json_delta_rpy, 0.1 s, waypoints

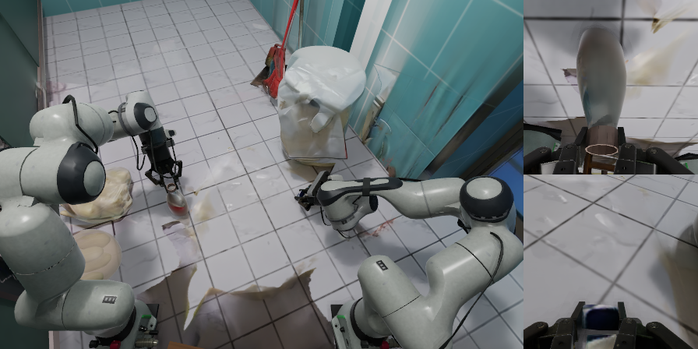R 496 -222 21, 45 58 -67, 83 -55 8, 38. L 437 284 165, -58 -27 -77, 42 -91 0, 34. Camera -122 -31 1108, 55 -2 -83, 0 -100 2

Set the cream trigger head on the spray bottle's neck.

{"right": {"position": {"x": -29.5, "y": 13.2, "z": 51.5}, "rotation": {"roll": -0.1, "pitch": -0.3, "yaw": -0.3}, "grip": 0.00}, "left": {"position": {"x": -0.5, "y": 0.0, "z": 51.3}, "rotation": {"roll": -0.4, "pitch": 0.2, "yaw": -0.1}, "grip": 0.00}}
